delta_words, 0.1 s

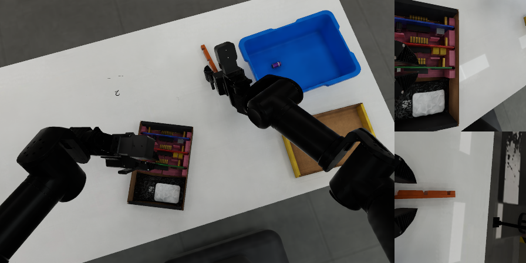R 54 1006 451, -29 71 64, 91 1 41, 34. L -122 927 144, 50 86 -6, -13 0 -99, 9. Camera 1024, 0 97 24, 100 0 0

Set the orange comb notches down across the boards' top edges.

R right 0 tipaway 0 close 5 L close 1
